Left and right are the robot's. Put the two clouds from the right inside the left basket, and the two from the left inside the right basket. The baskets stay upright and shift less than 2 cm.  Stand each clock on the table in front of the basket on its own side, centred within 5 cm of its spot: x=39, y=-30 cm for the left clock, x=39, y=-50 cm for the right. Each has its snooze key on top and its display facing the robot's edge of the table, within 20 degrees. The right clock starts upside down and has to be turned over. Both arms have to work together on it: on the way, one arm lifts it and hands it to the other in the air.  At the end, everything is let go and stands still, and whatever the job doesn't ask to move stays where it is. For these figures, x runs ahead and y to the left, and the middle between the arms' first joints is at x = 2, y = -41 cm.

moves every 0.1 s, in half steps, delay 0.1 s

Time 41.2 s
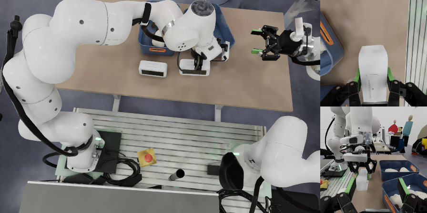C570 R593684388401500512512500599082e692675265 L549723378511599498488499401047e432625340

L501556508504500518490
L502562506502500506490
L500554511
L497540510
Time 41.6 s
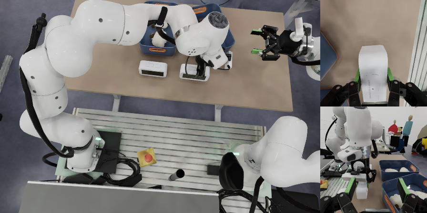C570 R593684388401500512512500599082e692675265 L550734378500600499488499401047e440632347

L500524504e510504498
L500526504e510504498
L499520503
L497508503
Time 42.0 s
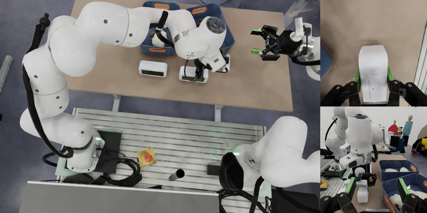C570 R593684388401500512512501599082e692675265 L550740378500600500488500401047e441633348

L498502505500500500523
L498502505501500502523
L498502505501500502523
L499502503501498502516
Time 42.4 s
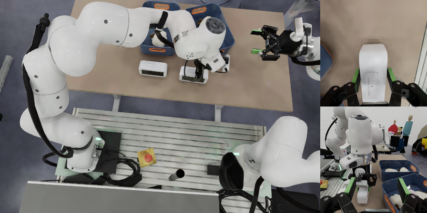C570 R593684388401500512512501599082e692675265 L550740378500600500488500401059e441633348

L500484504500498500507
L499466503
L498438501
L495424498
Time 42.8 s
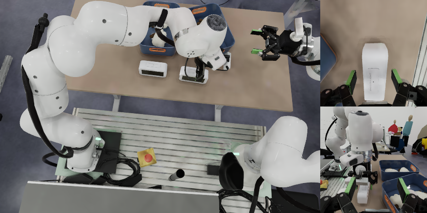C570 R593684388401500512512501599082e692675265 L550735379501600500489500401071e441632347

L497420497501500502511
L496424500500500500511
L497442499498500501509
L496454500
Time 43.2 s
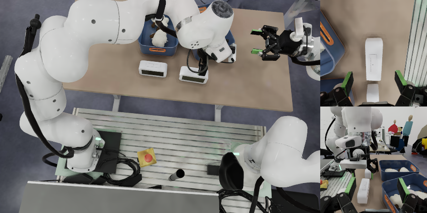C570 R593684388401500512512501599082e692675265 L550719379501600501488501401082e439628342

L497480499
L499494498
L497504499
hold
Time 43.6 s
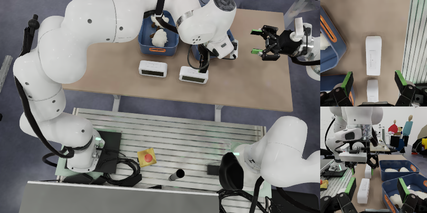C570 R593684388401500512512501599082e692675265 L550715379500600500488500401082e438628341

hold
hold
hold
hold
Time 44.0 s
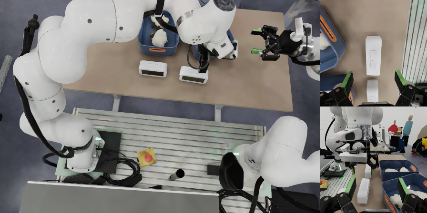C570 R593684388401500512512501599082e692675265 L550715379500600500489500401082e438628341

hold
hold
hold
hold
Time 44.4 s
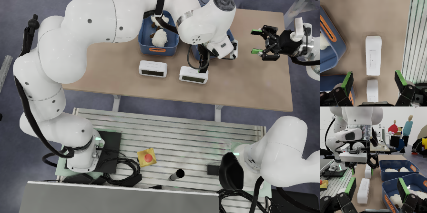C570 R593684388401500512512500599082e692675265 L550715379500600500489500401082e438628341

hold
hold
hold
hold
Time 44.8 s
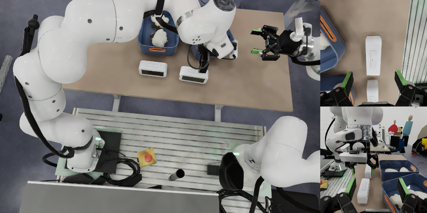C570 R593684388401500512512500599082e692675265 L550715379500600500489500401082e438628341

done
